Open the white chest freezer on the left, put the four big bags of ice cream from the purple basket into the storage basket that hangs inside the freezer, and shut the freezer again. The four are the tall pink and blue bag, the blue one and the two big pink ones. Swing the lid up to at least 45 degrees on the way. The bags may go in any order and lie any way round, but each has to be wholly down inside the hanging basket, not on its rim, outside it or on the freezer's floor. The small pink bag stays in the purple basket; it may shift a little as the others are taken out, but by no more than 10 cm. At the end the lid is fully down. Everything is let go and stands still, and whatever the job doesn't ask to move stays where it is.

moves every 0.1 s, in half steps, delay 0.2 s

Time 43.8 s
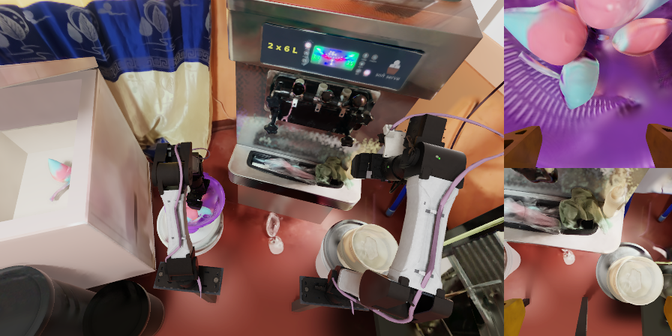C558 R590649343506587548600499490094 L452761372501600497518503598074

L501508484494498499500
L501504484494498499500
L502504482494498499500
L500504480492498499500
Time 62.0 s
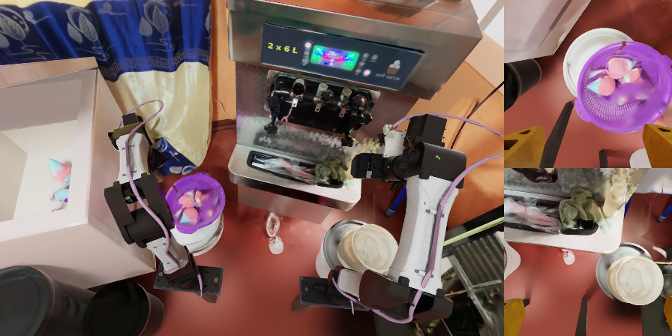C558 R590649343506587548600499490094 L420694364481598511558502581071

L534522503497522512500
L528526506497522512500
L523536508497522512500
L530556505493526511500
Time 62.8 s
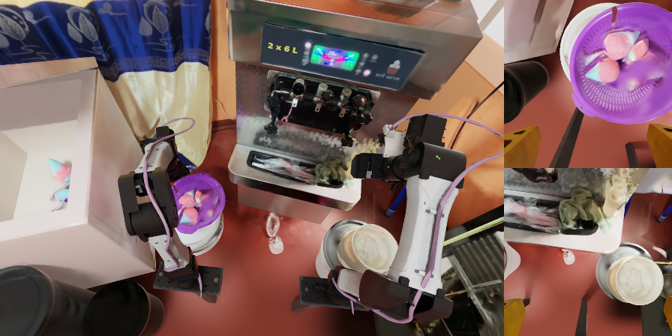C558 R590649343506587548600499490094 L433710364480598506575511565077

L524548506493522509500
L522550504493522509500
L521550508493524509500
L525564508491528509500
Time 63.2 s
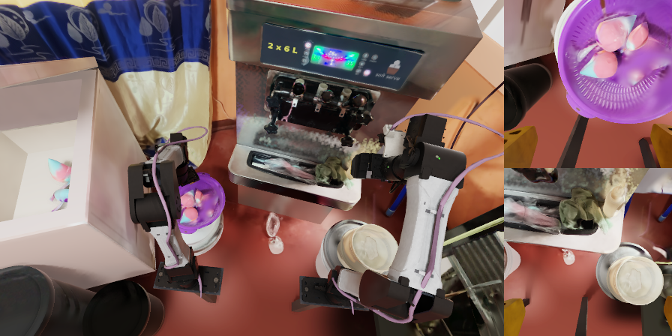C558 R590649343506587548600499490094 L439720364480598503581515557081

L522550506491524507500
L514552503491524507506
L509556507493526507506
L512572505491530509500
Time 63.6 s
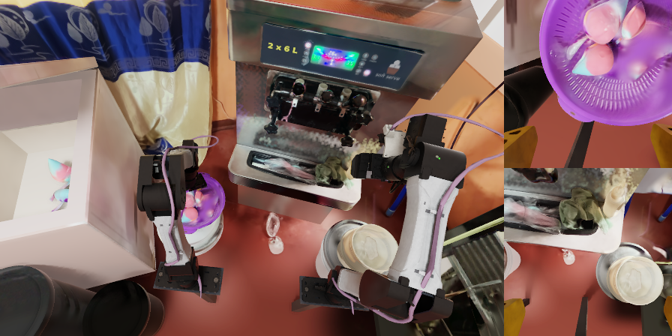C558 R590649343506587548600499490094 L444731365479598500587519545082

L508558501491524509500
L502556502491526507500
L493556507493526507500
L491564505491528507500
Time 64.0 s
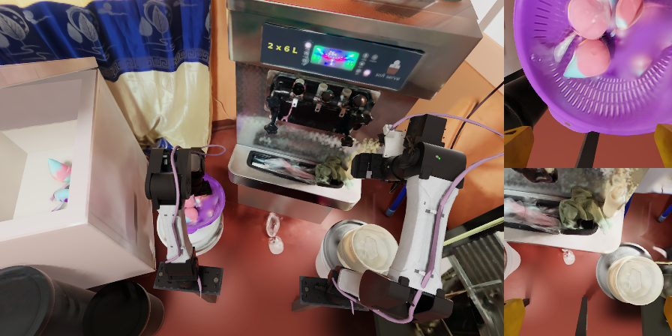C558 R590649343506587548600499490094 L447743364478597496592522533086

L492558503491526507500
L487542507493524507500
L485530513497520508500
L485522515497518508500
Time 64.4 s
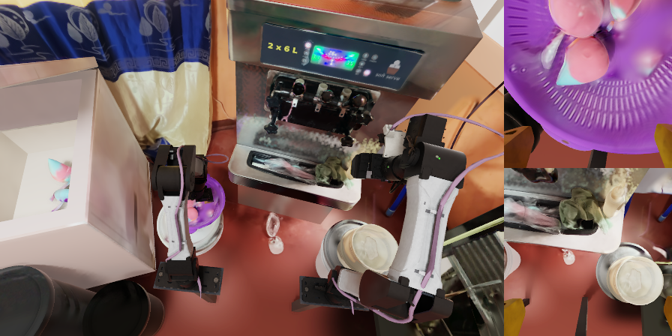C558 R590649343506587548600499490094 L447754363477597492595524522086

L485518515499516506500
L487512515499514506500
L487508513499512506500
L487508511499510506500
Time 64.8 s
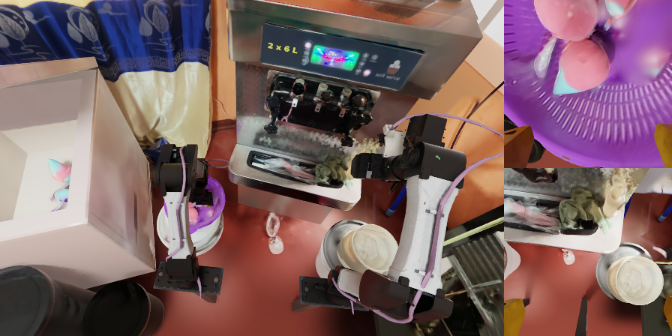C558 R590649343506587548600499490094 L447760363476597492596525514086

L487508511497510506500
L485506511497510506500
L485502511499508506500
L487496509499506506500
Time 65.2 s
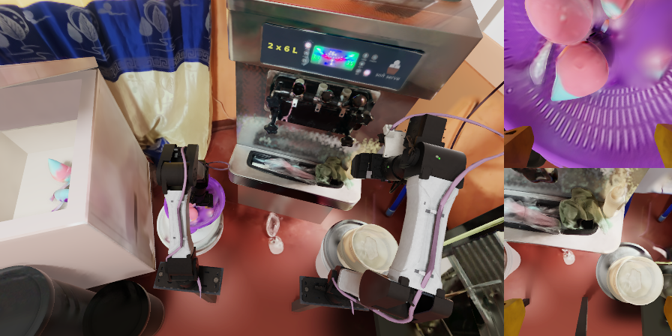C558 R590649343506587548600499490094 L446763363476597492596525510086

L487492509499504506500
L487492507499504506500
L487492507499502506500
L488492505
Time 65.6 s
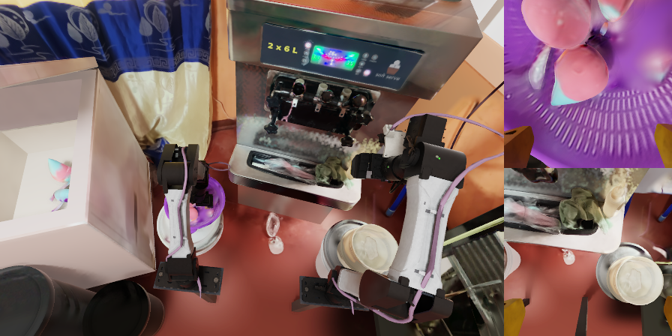C558 R590649343506587548600499490094 L446764363475597492596525508086

L490492505
L492494501
L496496500
hold
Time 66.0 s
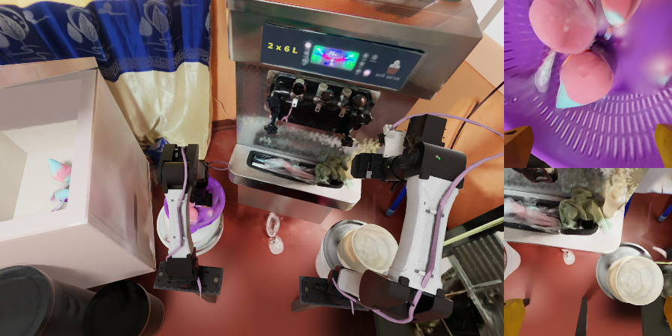C558 R590649343506587548600499490094 L445763365473596493596527508086

hold
hold
hold
hold
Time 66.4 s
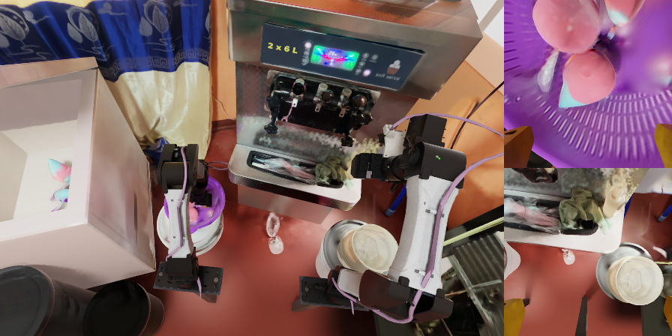C558 R590649343506587548600499490094 L445763364472596493596528507086

hold
L492504495507508493500
L483512488513514485500
L478528482518518480500
L477534492524522476500
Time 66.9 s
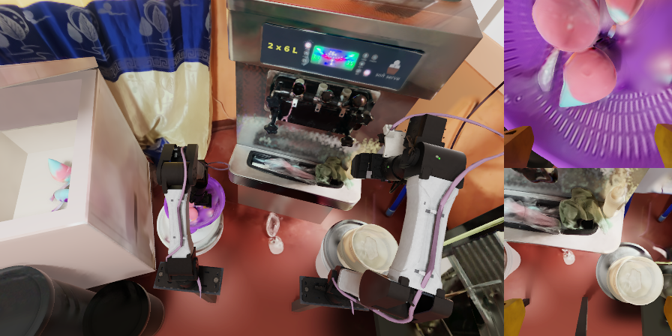C558 R590649343506587548600499490094 L444764363473596493596527506086

L488544523526520480500
L495556538523516486500
L501572536517512491500
L502580524511508493500
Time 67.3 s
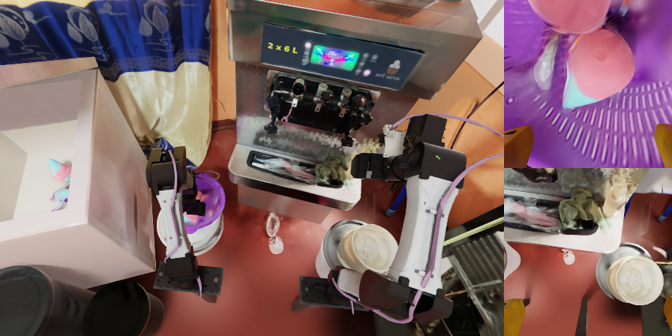C558 R590649343506587548600499490094 L438770358481598498598519502086

L500568520510506495500
L496556522510504495500
L496544522510502497500
L498538520508502497500
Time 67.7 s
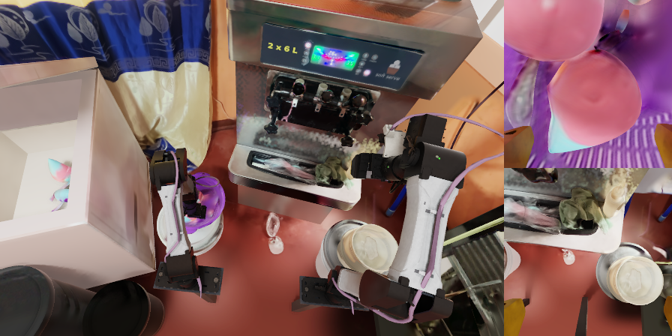C558 R590649343506587548600499490094 L438781359483598501598517498086

L503526512506502497500
L505516507504502496500
L506510503504500496500
L506508501504500496500
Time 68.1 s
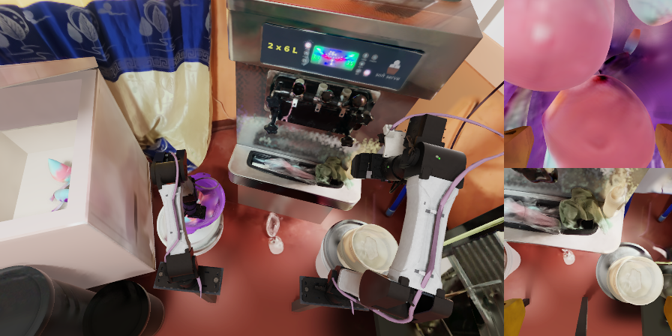C558 R590649343506587548600499490094 L437786362483598503598518498086

L506508501
L506510499
L506508497500500496460
L507506495500500496460
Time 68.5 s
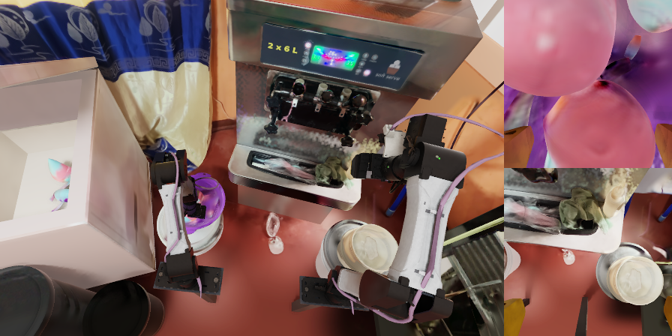C558 R590649343506587548600499490094 L436786362482598505598518498086

L505502494500500496460
L504502496500500498460
L504502496500500498460
L504502496498500498460
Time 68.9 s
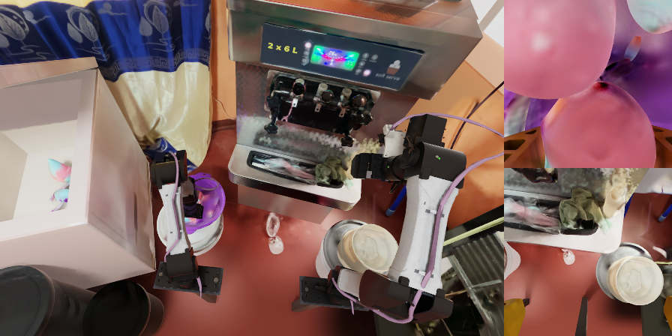C558 R590649343506587548600499490094 L437787362483598505598517499061

L507482495
L509462495
L511434493
L508406501
L499370514
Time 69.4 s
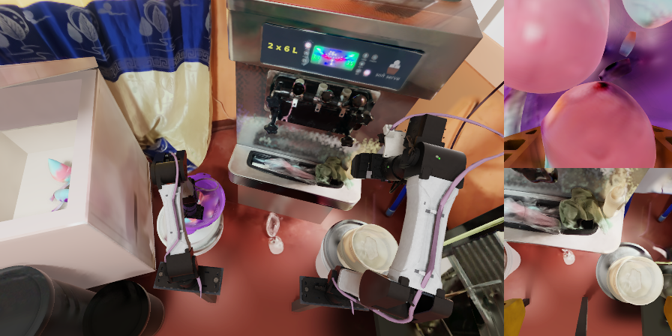C558 R590649343506587548600499490094 L438786360485599504599515498061

L492346523507498507490
L482334516507496509490
L473336506505496509490
L465342493501494510490
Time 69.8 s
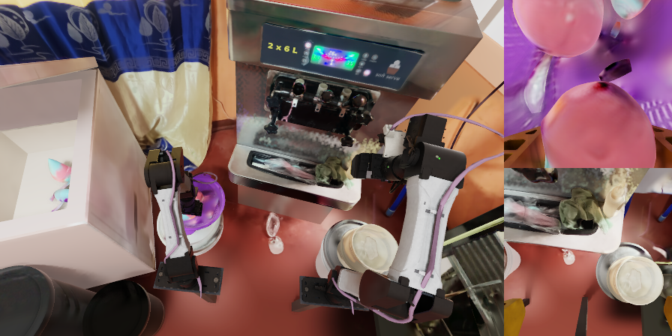C558 R590649343506587548600499490094 L438769360486599505599514498061

L455346482499494512490
L452346476497494514490
L452344476497496516490
L449340481497496516490
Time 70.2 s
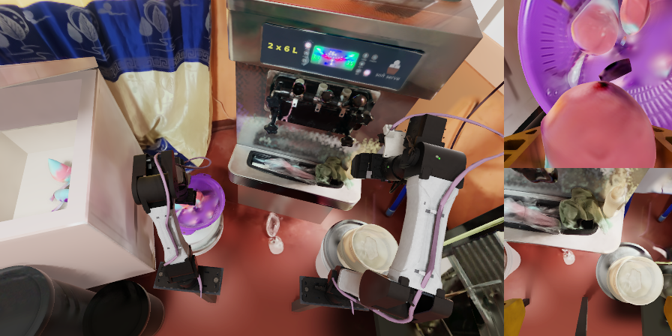C558 R590649343506587548600499490094 L434746362484598510599516502061

L447334489501496516490
L447332489500496518490
L449330483500496518490
L454336478499496516490
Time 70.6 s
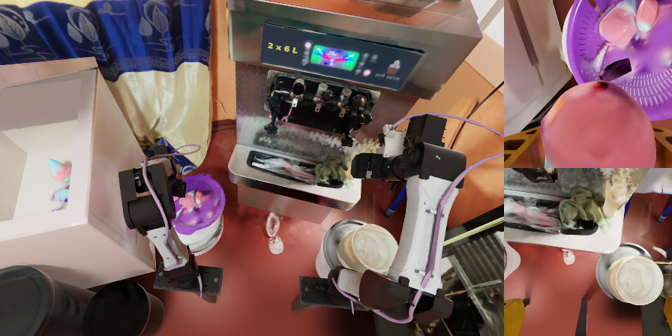C558 R590649343506587548600499490094 L428725361480598510598519506061

L454340476499496516490
L466384477499498514490
L480424478497500512490
L492458479497500510490
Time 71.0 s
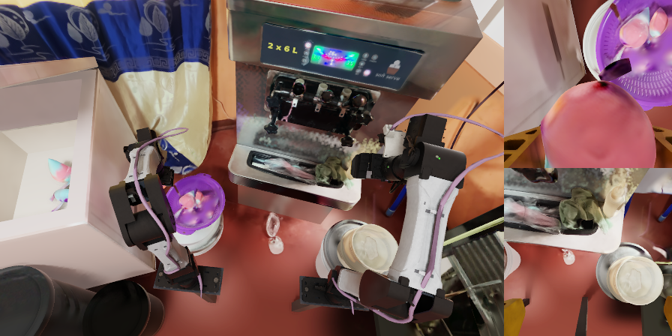C558 R590649343506587548600499490094 L421704361476596512597523509061

L491464487499500510490
L488462497503500512490
L488462501505500512490
L488462503507500511490
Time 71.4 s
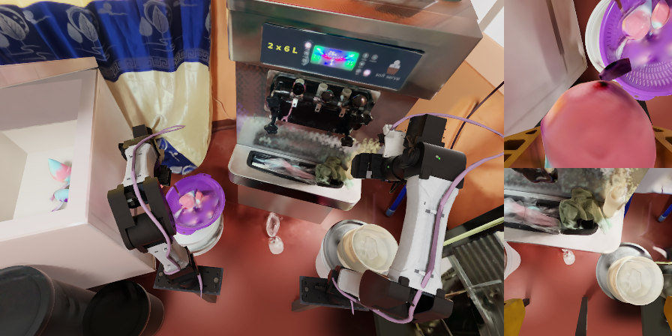C558 R590649343506587548600499490094 L421701358476597508597523508061

L491468505507500509490
L495482506506500505490
L498496502
L500504500
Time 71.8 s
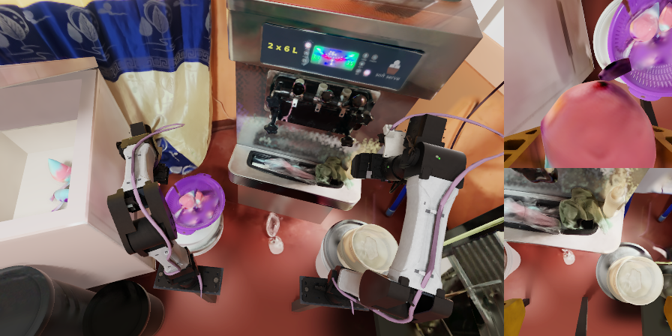C558 R590649343506587548600499490094 L419696358472595510596527509061

L502504502
L502504502
L502504502
L500504500
L500504500
L502504500
L502504502
L502504502
L484464497502498502490
L468424493502496504490
L439392488503496508490
L416384478503494508490
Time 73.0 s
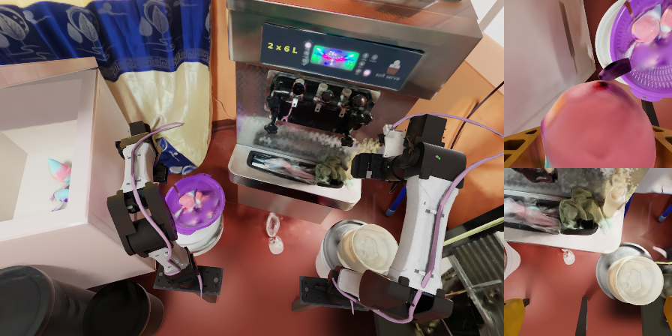C558 R590649343506587548600499490094 L419695358471595511596528509061

L413420464497496508490
L419456459494498503490
L427482465490502501490
L448496479492504499490
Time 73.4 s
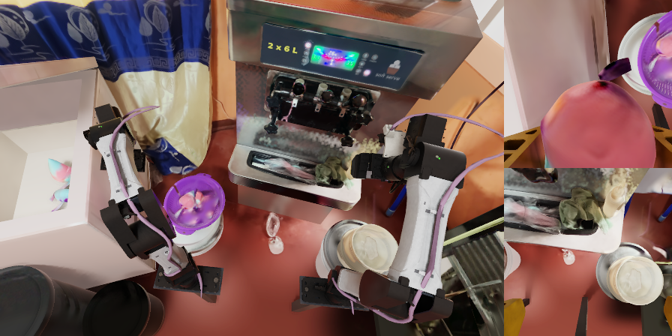C558 R590649343506587548600499490094 L404675357464592516593533517061

L443498487
L435500486500504500490
L417498484502502502490
L431500490
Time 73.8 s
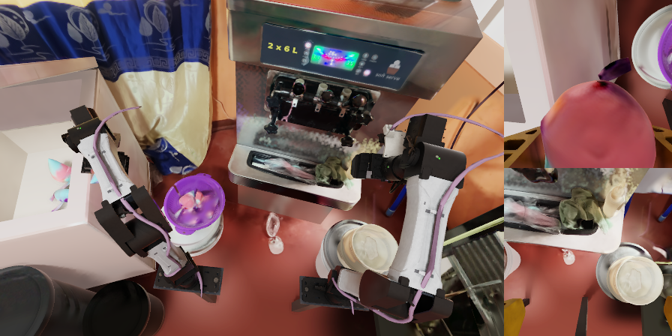C558 R590649343506587548600499490094 L395673353463592513592535516061

L430498498504502504490
L426498499506504505490
L412496498507502507490
L424500497505502507490
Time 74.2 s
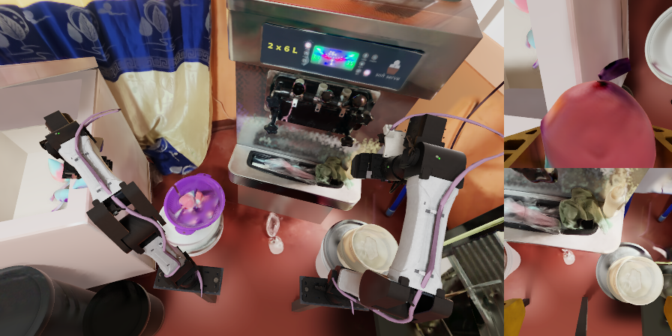C558 R590649343506587548600499490094 L383673348462592511592536518061

L424498497505502507490
L422498501507504507490
L408496498507502507490
L422500497508502505490
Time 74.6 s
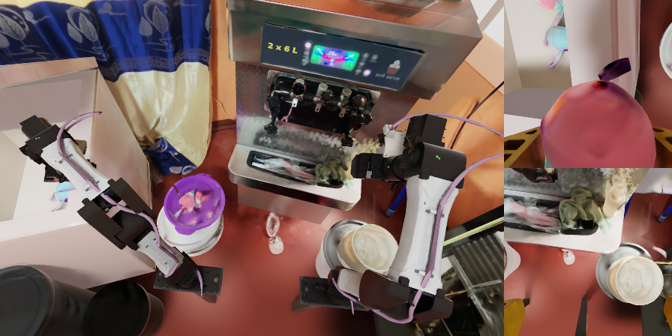C558 R590649343506587548600499490094 L371673346460591511591538520061

L422502497506502505490
L422504499508504505490
L410504496508502505490
L426508493506502505490
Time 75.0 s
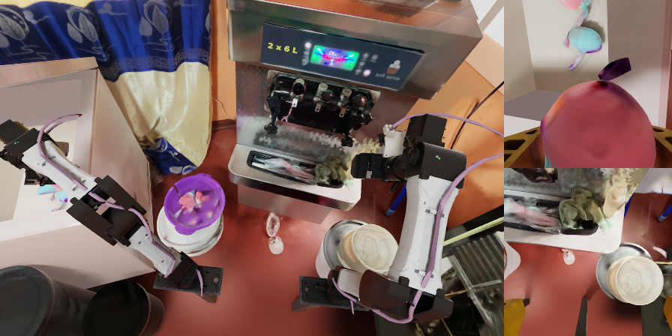C558 R590649343506587548600499490094 L359672343457590512589539521061

L428520496
L430528502504502500490
L415534502506502503490
L432534500
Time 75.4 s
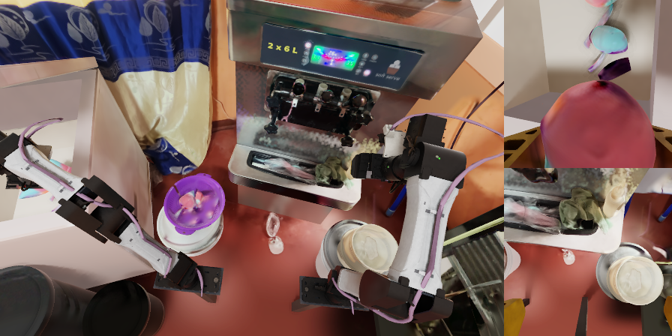C558 R590649343506587548600499490094 L347674341456589513588541523061

L442550499
L443556507504502498490
L434562514506502501490
L443554513506502501490
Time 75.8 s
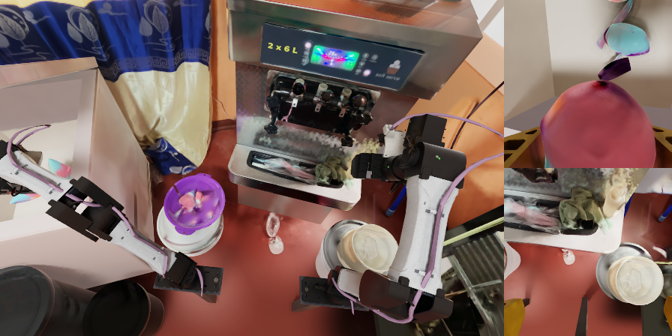C558 R590649343506587548600499490094 L338680339457589512589540523061

L453564510
L459566512504502498490
L456578516
L463574515
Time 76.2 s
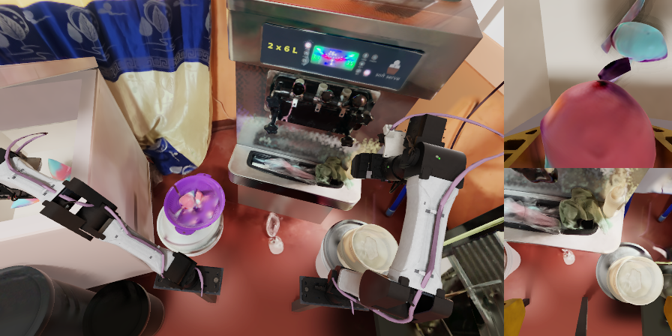C558 R590649343506587548600499490094 L331689340458590512589538523061

L465580513502502496490
L465584513
L463594513503502494490
L467576511
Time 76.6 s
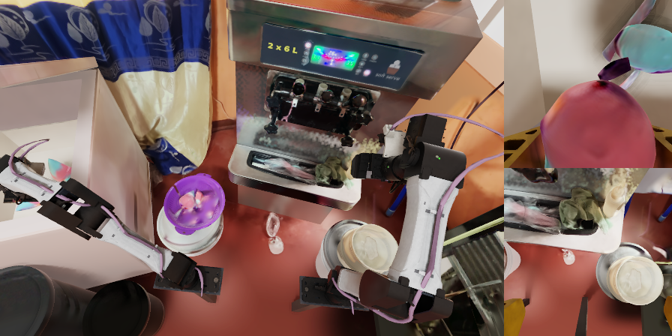C558 R590649343506587548600499490094 L328698341459591511590538523061

L469566511504500498490
L471552511
L469546513506500503490
L473538512
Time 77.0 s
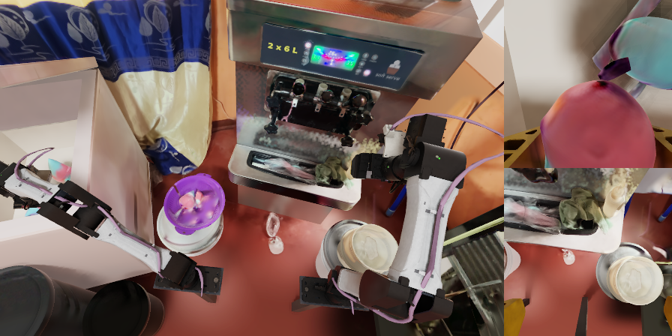C558 R590649343506587548600499490094 L325712342464593510592534522061

L477538508
L481536506
L481534506
L481528506
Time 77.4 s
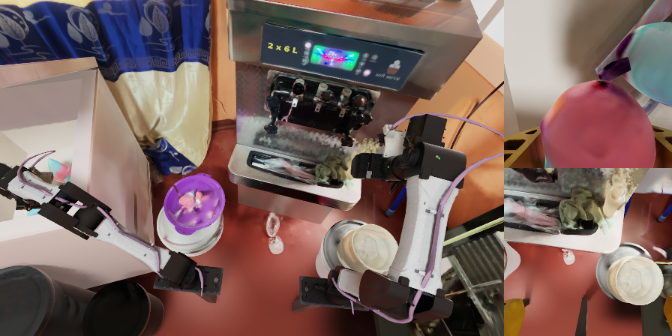C558 R590649343506587548600499490094 L322717343463593510591534522061

L483528507
L483528507
L483528507
L483530507
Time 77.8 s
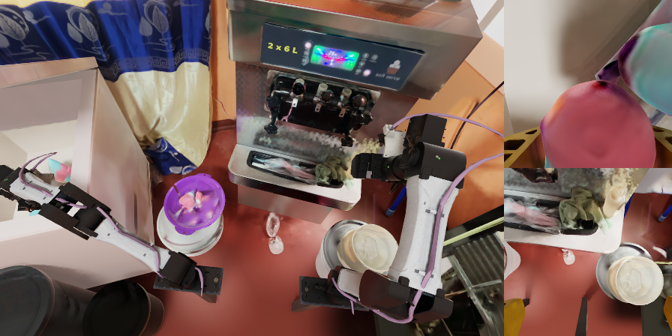C558 R590649343506587548600499490094 L321720343463592510591534522061

L484528505
L486524505
L488518503
L490514503504500500525
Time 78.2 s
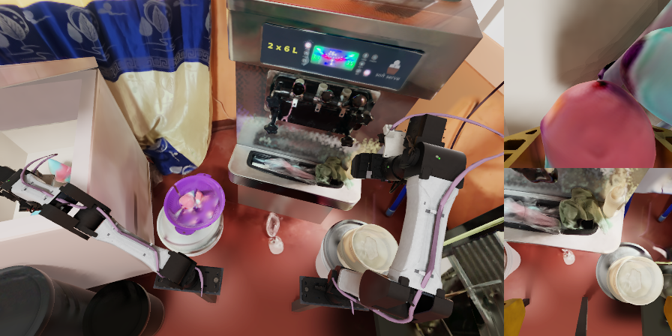C558 R590649343506587548600499490094 L321722344463592510591534522061

L490514503504500500525
L490514503504500500522
L494520501
L498524500
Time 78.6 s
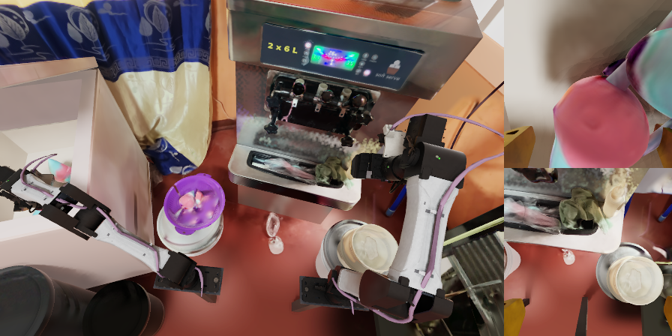C558 R590649343506587548600499490094 L320721344462592510591535522084

L500520500
L502510500
hold
L500492502
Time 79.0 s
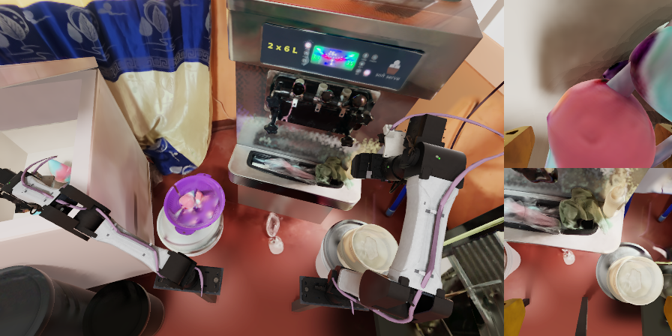C558 R590649343506587548600499490094 L319725344463592511591534523085

L500494500
L502494500
L502494500
L502494500
L502494500
L502496500
L502496500
L502496500
L502496500
L500496500
L512470497
L523444492
L533408489
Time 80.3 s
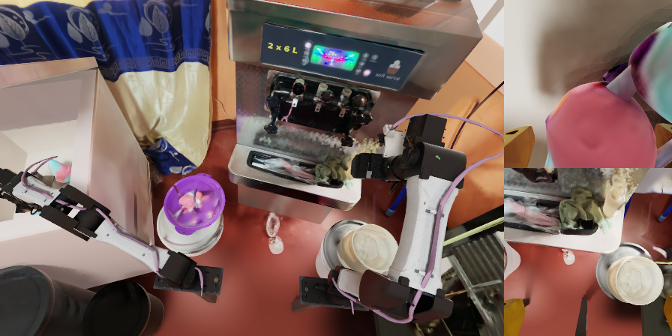C558 R590649343506587548600499490094 L319725344463592512591534523085

L535370491503500506500
L535344491505500512500
L541340488505500512500
L553348489505502512500
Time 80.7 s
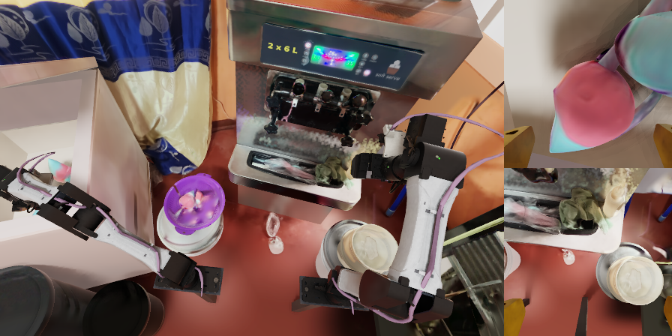C558 R590649343506587548600499490094 L323714342463592512591534523085

L565362490503502510500
L591386498501506506500
L606400510499510508500
L611432516497512506500
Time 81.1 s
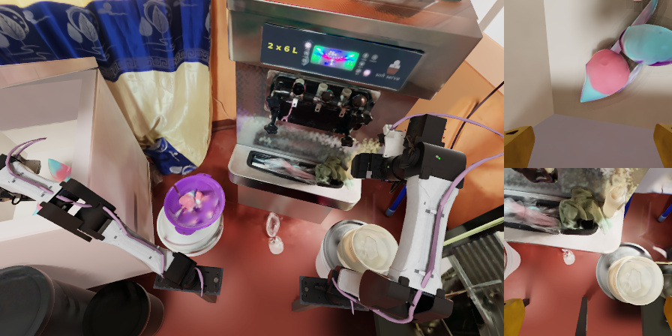C558 R590649343506587548600499490094 L329692340456589515589540524085

L601454517497512506500
L587470514497510506500
L553484509497504506500
L551488511497504508500
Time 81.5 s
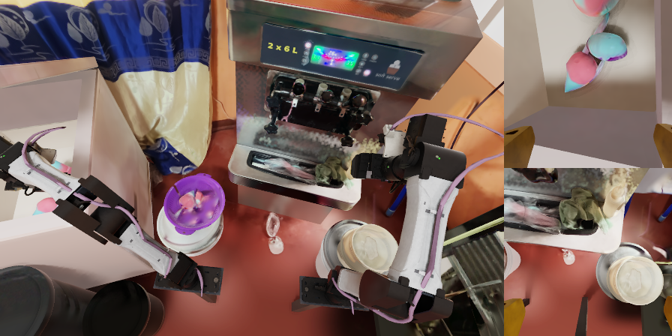C558 R590649343506587548600499490094 L349679343456588519590541516085

L557490515497506508500
L575492517497508508500
L555482517501506508500
L553480517501504510500
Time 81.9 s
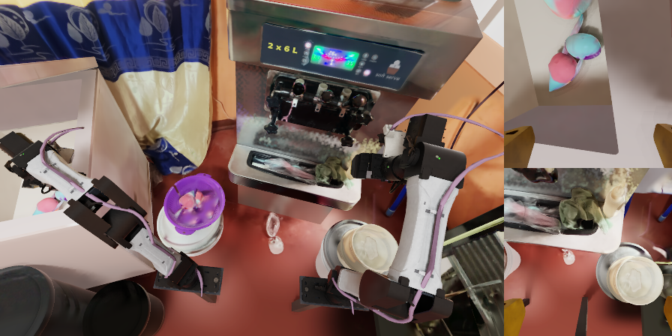C558 R590649343506587548600499490094 L358679344457588518590542511085

L555484517501504510500
L573494515499504508500
L557492513499502506500
L555488515501502508500
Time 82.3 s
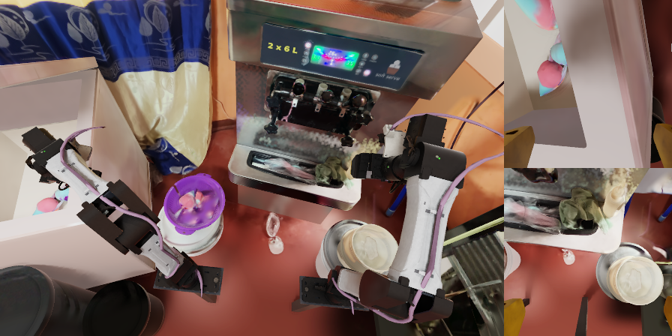C558 R590649343506587548600499490094 L371679347457588520590543504085

L557490513501502508500
L573498513497504506500
L557492513499502506500
L555494513499502506500
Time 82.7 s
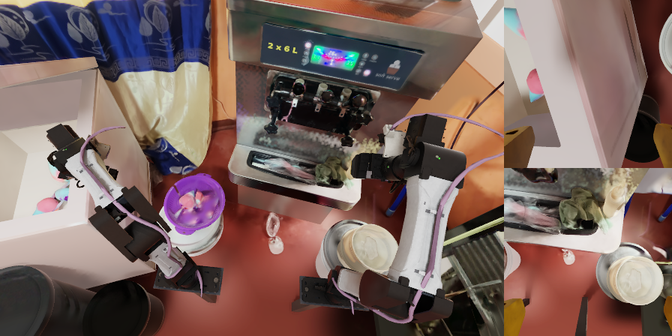C558 R590649343506587548600499490094 L383679350457588522590544498085

L562506508498502504500
L574512507496504504500
L558506507
L554512507499502506500
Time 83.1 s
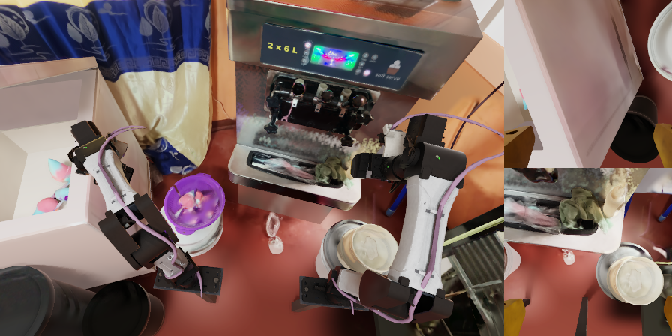C558 R590649343506587548600499490094 L392679353457587524589546493085

L556522505497502506500
L566532506497504506500
L549520510499502506500
L539524512501500506500
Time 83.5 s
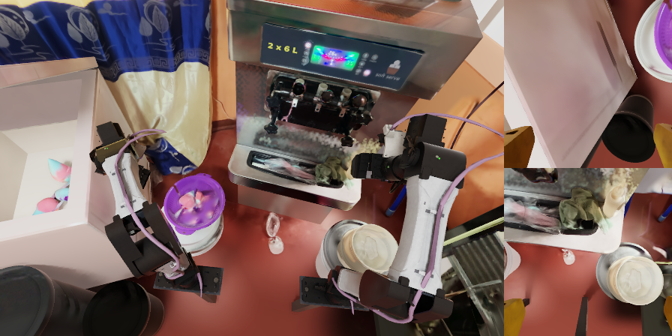C558 R590649343506587548600499490094 L404682354458588524588546487085

L539532514503502508500
L549548512501504508500
L537534511503504508500
L527536514505502509500
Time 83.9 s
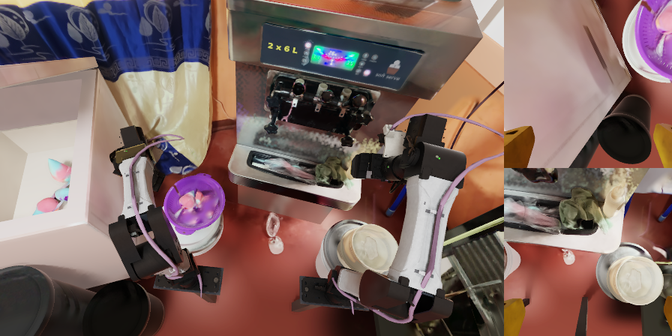C558 R590649343506587548600499490094 L415689356460588525587545479085

L525542516507502509500
L533558515505504509500
L527542514503502506500
L520544518505502507500
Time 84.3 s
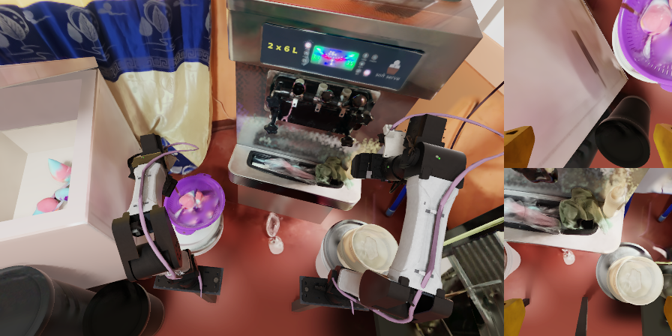C558 R590649343506587548600499490094 L423698356461588525585546473085

L518554520505502509500
L525578514501504508500
L519564512499502506500
L518558518501502506500
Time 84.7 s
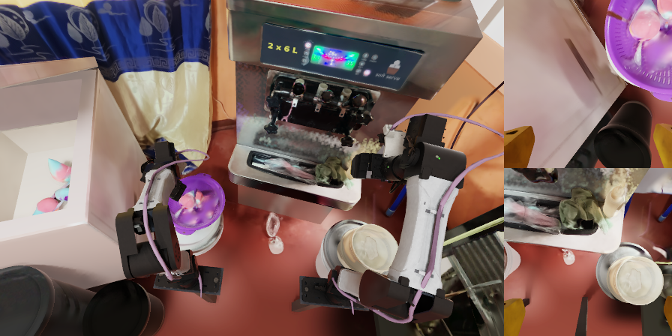C558 R590649343506587548600499490094 L429706357461588528582547468085

L518558522505502507500
L526574518503506506500
L521562512501504506500
L519560516503502506500
